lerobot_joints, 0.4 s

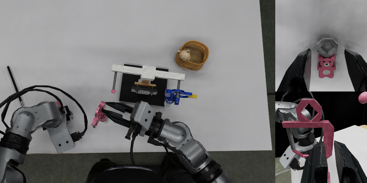R joints -10 -17 33 -19 23 10 27, 226 70 186, 38 92 0, 92 -38 -14, 13. L joints -27 57 -29 8 53 -49 -65, 217 214 17, 2 1 -100, -37 93 0, 46. Camera 109 0 1028, 18 0 -98, -1 -100 0
{"right_j1.pos": -10.3, "right_j2.pos": -17.3, "right_j3.pos": 32.5, "right_j4.pos": -18.6, "right_j5.pos": 22.8, "right_j6.pos": 10.1, "right_j7.pos": 27.3, "right_grip.pos": 16, "left_j1.pos": -26.7, "left_j2.pos": 57.3, "left_j3.pos": -28.9, "left_j4.pos": 7.6, "left_j5.pos": 52.6, "left_j6.pos": -48.9, "left_j7.pos": -65.3, "left_grip.pos": 57}

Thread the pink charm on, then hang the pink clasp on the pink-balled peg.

{"right_j1.pos": -10.3, "right_j2.pos": -17.3, "right_j3.pos": 32.5, "right_j4.pos": -18.6, "right_j5.pos": 22.8, "right_j6.pos": 10.1, "right_j7.pos": 27.3, "right_grip.pos": 0, "left_j1.pos": -26.3, "left_j2.pos": 56.9, "left_j3.pos": -29.2, "left_j4.pos": 7.6, "left_j5.pos": 52.4, "left_j6.pos": -48.7, "left_j7.pos": -65.4, "left_grip.pos": 0}
